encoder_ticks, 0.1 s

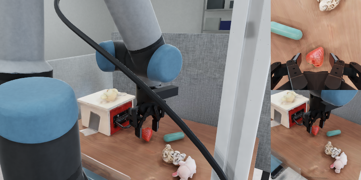R joints -199 -84 145 -151 -90 88, 360 15 34, -1 0 -100, -95 30 1, 61. Camera -158 -280 354, 80 52 -30, 55 -84 0
-222,1093,3695,334,1025,3052,61

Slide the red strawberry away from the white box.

-223,1098,3695,328,1025,3051,20
